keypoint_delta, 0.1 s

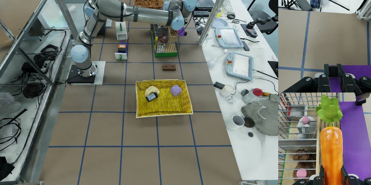R 301 749 1060, -4 87 50, 100 0 7, 28. L 378 788 1264, 42 91 3, 7 0 -100, 17. Camera 979, 0 87 50, 100 0 0

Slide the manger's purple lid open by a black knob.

R499501507530504496474503492 L501501501498500516501500483
